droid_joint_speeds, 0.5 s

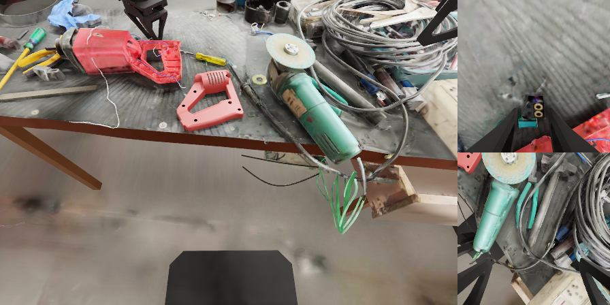R joints -84 65 66 -110 -96 5 88, 513 -269 182, 23 27 -94, 76 -65 0, 99. L joints 91 -18 -115 35 105 -26 -76, 743 212 21, -1 0 -100, -66 -75 1, 35. Torso joints 12. Base. Camera 217 25 329, 50 -1 -87, -1 -100 1

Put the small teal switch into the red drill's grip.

[0.00, 0.00, 0.00, 0.00, 0.00, 0.00, 0.00, 0.01, -0.03, 0.01, -0.01, -0.02, -0.01, 0.00, 0.03, 0.64, 0.000, 0.000, 0.000, 0.000]
